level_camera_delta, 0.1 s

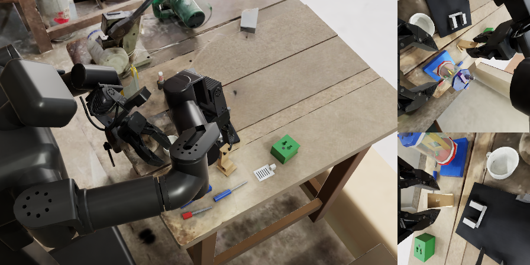R 79 1123 667, 24 94 -25, 71 1 71, 47. L -95 1094 628, 71 58 -40, -23 -34 -91, 77. Camera 1211, 0 84 55, 100 0 0

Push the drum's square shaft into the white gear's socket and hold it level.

R497476503503496499501 L502506485505500497517
